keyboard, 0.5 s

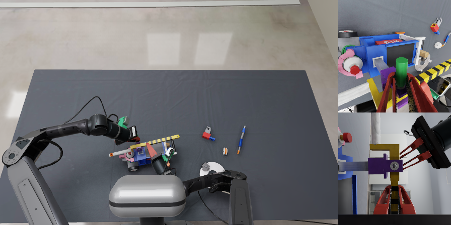R -79 985 323, -50 -2 86, 2 -100 -1, 12. L -128 977 346, 51 86 6, 84 -51 19, 12. Camera 1208, 2 89 45, 100 -2 0

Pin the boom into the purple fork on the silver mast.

R> x12 L> s3 x12
